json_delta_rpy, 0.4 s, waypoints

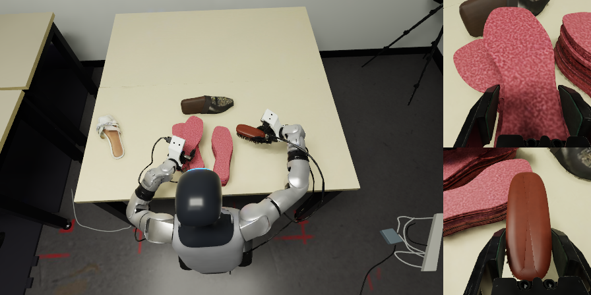R 367 -194 148, 38 72 -58, 88 -47 -1, 43. L 346 83 103, 80 -37 -47, -44 -90 -4, 59. Camera -139 -43 1031, 46 -1 -89, -5 -100 -1

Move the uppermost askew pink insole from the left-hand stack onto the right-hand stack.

{"right": {"position": {"x": -9.1, "y": 47.6, "z": 0.4}, "rotation": {"roll": 2.7, "pitch": -1.0, "yaw": 10.1}, "grip": 0.00}, "left": {"position": {"x": -25.7, "y": -95.2, "z": 6.5}, "rotation": {"roll": 0.1, "pitch": -2.7, "yaw": 7.5}, "grip": 0.55}}
